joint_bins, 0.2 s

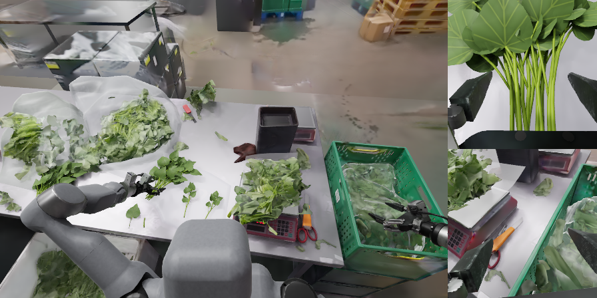R joints -152 36 140 89 55 -30 -78, 301 -580 290, 72 39 -58, 48 -88 0, 88. L joints 103 48 -21 -95 -113 -16 22, 563 361 30, 60 -39 -70, -55 -84 -1, 88. Camera -87 -42 1065, 66 4 -75, 2 -100 -3

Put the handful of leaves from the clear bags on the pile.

128 128 128 128 128 128 128 255 133 128 126 130 128 128 128 138
